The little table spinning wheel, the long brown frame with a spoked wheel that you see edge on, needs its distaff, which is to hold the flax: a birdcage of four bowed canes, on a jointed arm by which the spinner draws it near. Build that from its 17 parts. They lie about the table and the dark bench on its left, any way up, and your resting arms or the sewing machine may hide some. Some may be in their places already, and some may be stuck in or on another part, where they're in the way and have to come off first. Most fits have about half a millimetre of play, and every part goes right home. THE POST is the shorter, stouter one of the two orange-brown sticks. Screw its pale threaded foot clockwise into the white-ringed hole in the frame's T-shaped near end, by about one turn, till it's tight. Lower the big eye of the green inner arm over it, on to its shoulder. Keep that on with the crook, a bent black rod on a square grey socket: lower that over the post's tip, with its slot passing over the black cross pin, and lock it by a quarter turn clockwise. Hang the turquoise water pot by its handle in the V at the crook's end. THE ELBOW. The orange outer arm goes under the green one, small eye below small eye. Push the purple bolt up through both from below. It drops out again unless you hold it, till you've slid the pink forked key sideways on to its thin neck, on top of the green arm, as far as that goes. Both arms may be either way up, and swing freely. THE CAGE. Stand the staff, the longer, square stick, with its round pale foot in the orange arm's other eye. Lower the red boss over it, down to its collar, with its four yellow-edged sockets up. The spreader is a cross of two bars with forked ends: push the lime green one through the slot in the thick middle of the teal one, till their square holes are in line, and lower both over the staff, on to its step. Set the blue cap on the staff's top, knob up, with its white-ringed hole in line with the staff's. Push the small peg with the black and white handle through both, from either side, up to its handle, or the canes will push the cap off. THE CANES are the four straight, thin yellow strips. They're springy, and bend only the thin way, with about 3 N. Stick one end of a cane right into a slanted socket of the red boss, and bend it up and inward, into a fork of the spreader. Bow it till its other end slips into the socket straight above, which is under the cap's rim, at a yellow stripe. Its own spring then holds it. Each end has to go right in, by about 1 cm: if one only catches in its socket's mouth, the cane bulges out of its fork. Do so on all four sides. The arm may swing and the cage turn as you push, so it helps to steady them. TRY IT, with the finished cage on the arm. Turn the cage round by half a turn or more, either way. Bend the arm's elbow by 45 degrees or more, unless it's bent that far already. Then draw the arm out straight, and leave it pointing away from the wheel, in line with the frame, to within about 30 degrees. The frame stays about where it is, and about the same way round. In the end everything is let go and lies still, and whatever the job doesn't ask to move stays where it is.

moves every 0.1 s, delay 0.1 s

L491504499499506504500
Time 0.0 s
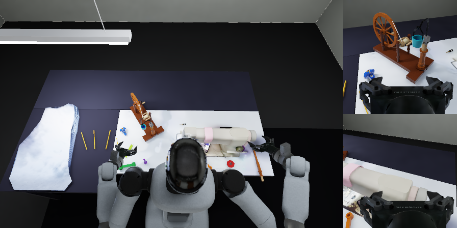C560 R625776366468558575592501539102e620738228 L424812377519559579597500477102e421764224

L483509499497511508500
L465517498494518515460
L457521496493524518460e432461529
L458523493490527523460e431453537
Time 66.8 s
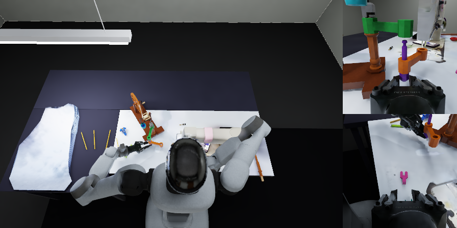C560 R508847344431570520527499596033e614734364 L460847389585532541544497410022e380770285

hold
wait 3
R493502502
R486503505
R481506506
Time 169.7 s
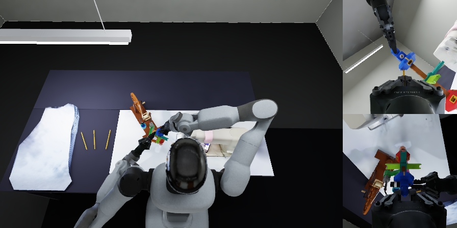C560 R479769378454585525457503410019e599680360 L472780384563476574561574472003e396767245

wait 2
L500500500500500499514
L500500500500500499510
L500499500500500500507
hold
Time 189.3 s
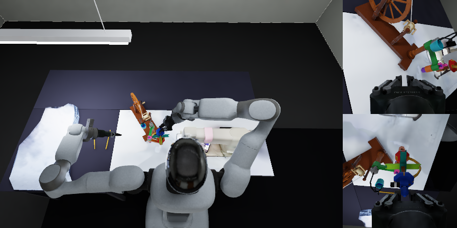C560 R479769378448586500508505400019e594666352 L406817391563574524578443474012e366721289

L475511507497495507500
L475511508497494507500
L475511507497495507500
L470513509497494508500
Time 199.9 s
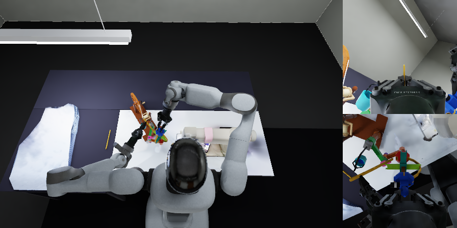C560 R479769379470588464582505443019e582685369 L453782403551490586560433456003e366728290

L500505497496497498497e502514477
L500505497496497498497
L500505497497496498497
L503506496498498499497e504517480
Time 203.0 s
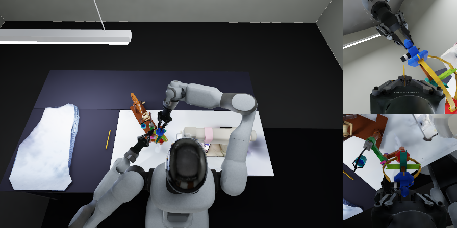C560 R479769379470588464582505443019e582685369 L469780390560483578572553456003e392764248

hold
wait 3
L501503499505501506497
L502505497510501512497
L500504498511501513497
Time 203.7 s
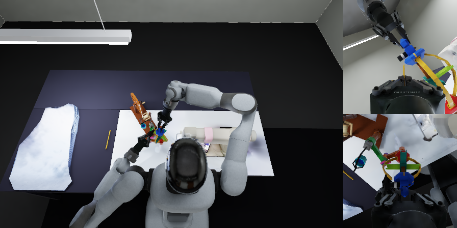C560 R479769379470588464582505443019e582685369 L470782389563484576566562459003e392765248

L501504498510501512497e501503501
L501502499506500506497e495497504
L502499498
L504497497
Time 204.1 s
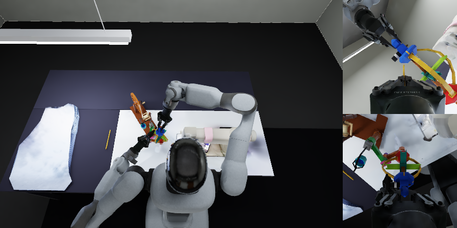C560 R479769379470588464582505443019e582685369 L470783388564484575560572465003e393766248

L505495496
L505494496e490489504
L505494496e488488506
L506496496
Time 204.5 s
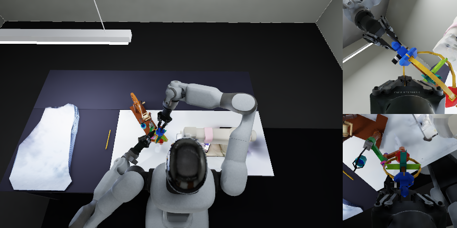C560 R479769379470588464582505443019e582685369 L471781388564484575560572465003e391764248

L504496497
L503497498
L503497498e495495504
L503497499e495495504
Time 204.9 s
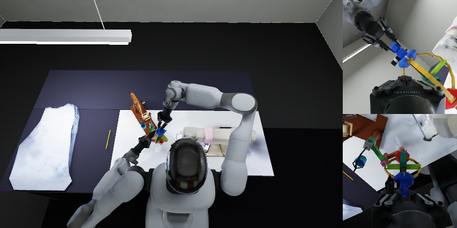C560 R479769379470588464582505443019e582685369 L472781387564484575560572464003e390763249

L503497499
L502497498
L502498499
hold
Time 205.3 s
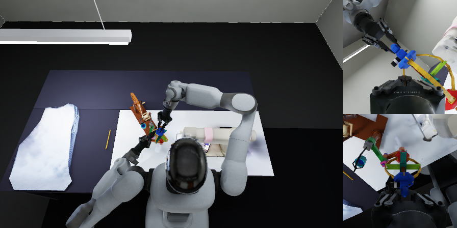C560 R479769379470588464582505443019e582685369 L473781387564484575559572464003e389762250

hold
hold
L500499500500500500514
L500499500500500500510
L499500500500500500508
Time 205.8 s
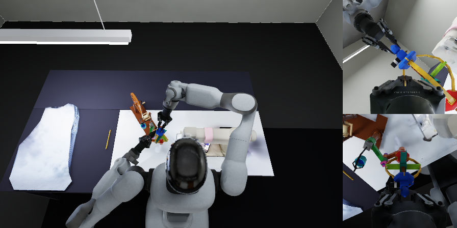C560 R479769379470588464582505443019e582685369 L473780387565484575559572464008e389761250

hold
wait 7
R501500500500499500517 L492500495499500500500
R501500500500499500517 L484500489498499500500
R500500500500500500515 L474500486495497500500
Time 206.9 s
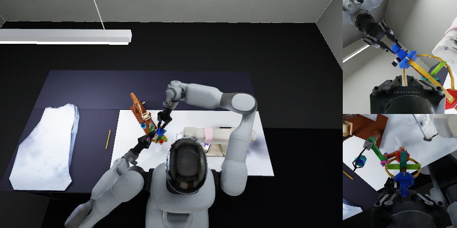C560 R479769379470588464582505443030e582685369 L469781385564485575559572463012e387755248

R500499501500500500505 L467498485493495500500e489453487
L461491496486491500500e484436491
L458485507479488499500
R500500500499508500500 L460479512477487499500
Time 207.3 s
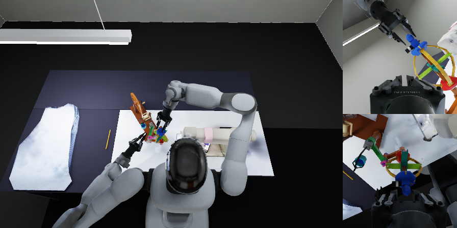C560 R479769379470588464582505443034e583685369 L454780383555497584565564459012e385739243

R500500500499515501500 L460479514477486499500
R502500499500525501500 L457485515476485499500
R503500497499532501500 L454491516474485499500e503463499
R504501494499539501500e543508485 L455495515475486499500e496472508
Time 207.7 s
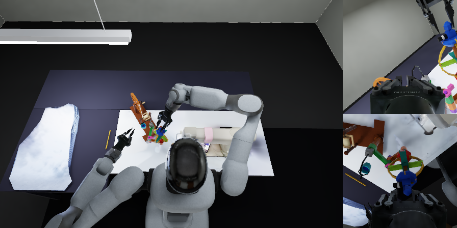C560 R478768380459587473562505422034e590685367 L433777390535528589578544456012e386720239

R503501494499544502500e542514486 L459497515477487500500
R503501490498544502500 L458498515478487500500
R504503490498543502500 L457498516479487500500
R503503491499541501500e499483491 L457498515480487500500
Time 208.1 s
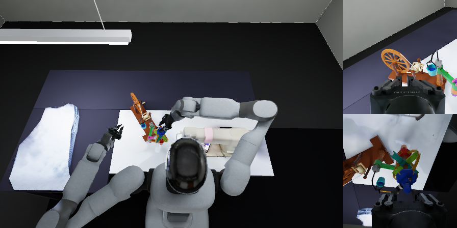C560 R478768380448585501505504400034e603687362 L414778396519557580588527460012e382714245

R506504492499542500500e484464489 L458498515481487499500e480483540
R508504495500537498500e476460490 L464499513484489499500e485473538
R510506496500532497500e474467494 L468502511487491501500
R506504496501519498500 L472510509488492500500
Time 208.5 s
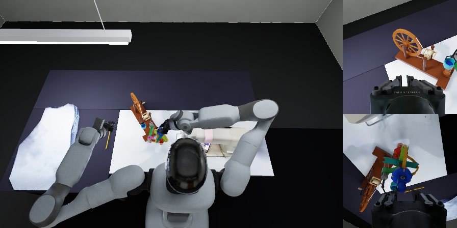C560 R478768378452584525455501411034e599680360 L399779400509576565594515470012e375707260

R502502497500511500500 L472518508487492500500e500452541
R501501498500505500500 L470536508486491500500e498466548
L469550509486491501500
L473560507487492500500
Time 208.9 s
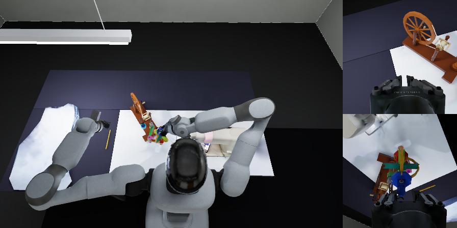C560 R479769377457584532443502418034e594675359 L387794403502588548598509480012e373694279

L474561507488492499500e493509550
L476557505489492499500e496509547
L476551506490493500500
L480544506492495500500
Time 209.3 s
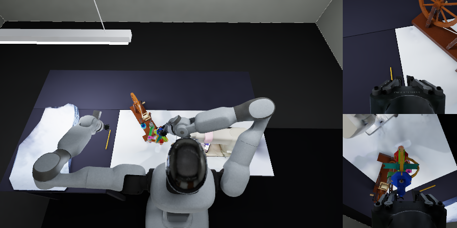C560 R479769377457584532443502418034e594676360 L379817405500594534599504488012e370698297

Re502505503 L481542505492495500500
Re502506503 L483537504493495500500e504508537
L485535504493495500500e506506536
L486531504494496501500
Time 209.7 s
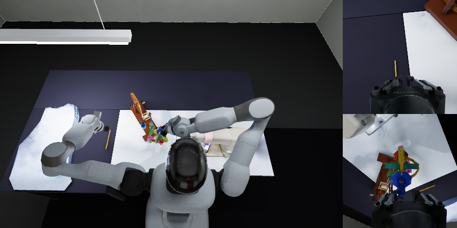C560 R479769377457584532443502418034e594676360 L373832406499597525600502494012e370703310

L486530505494497500500
L488525504495497500500e517492542
L488521504496497501500e518491540
L491515501497499501500
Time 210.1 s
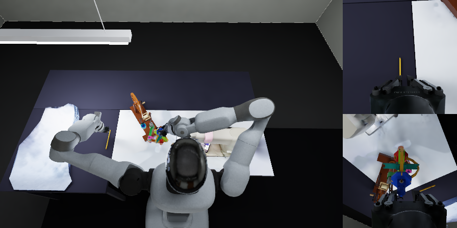C560 R479769377457584532443502418034e594677360 L369843407499598518600501499012e374703325

L493512499498499501500
L497505501e509495515
Le508493512
hold
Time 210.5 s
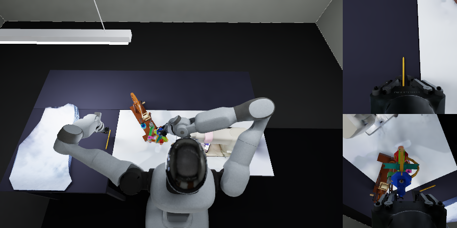C560 R479769377457584532443502418034e594677360 L367847407498599516600502501012e378702332

hold
hold
hold
R502499503499502501500
R505498506498504501500
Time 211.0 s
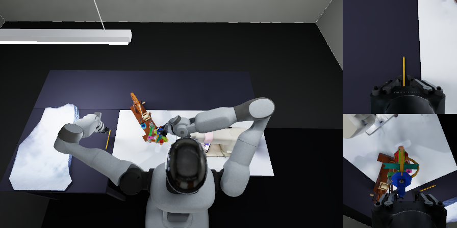C560 R479769377457584532442502418034e595677360 L367847407498599516600502500012e378701333

R504498505499503501466
R501499504500501500466
R500499502500501500476
R500500501500501500482
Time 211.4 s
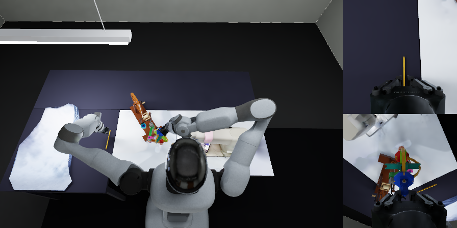C560 R480768378458585532440501420019e596677360 L367847407498599516600502500012e378701333

R500500501500500500482
R500500501500500500482
hold
hold
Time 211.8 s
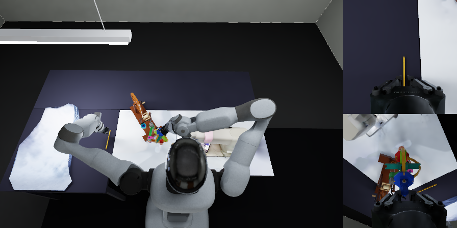C560 R480768378458585532440501420019e596677360 L367847407498599515600502500012e379702335

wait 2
L501505505
L501510510
L501515514e516506528
L501518515e518508530
L498519509
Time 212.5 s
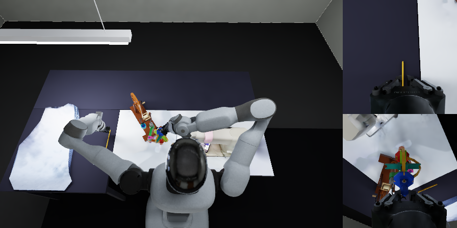C560 R480768378458585532440501420019e596677360 L368853412498599516600502500012e382704341

L497520504
L499515503
L500510503
L500504503500500500487e507501508
